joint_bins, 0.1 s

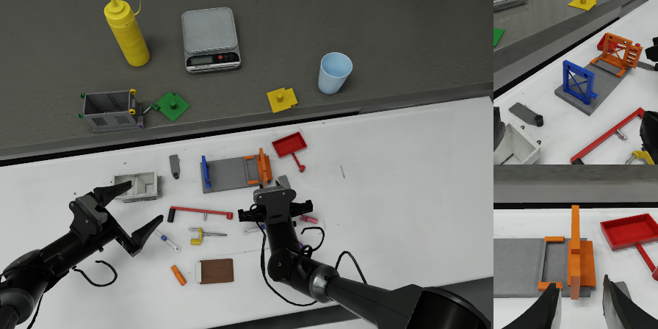R joints 47 108 -49 75 -42 -42, 385 -86 79, 86 -1 -51, -1 -100 1, 29. L joints 12 99 -43 85 -62 -42, 371 194 145, 56 -74 -36, -80 -60 0, 98. Camera 161 1 794, 38 -5 -92, -14 -99 0

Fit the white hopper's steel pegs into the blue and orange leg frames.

127 130 127 126 128 129 71 128 128 128 128 128 128 253
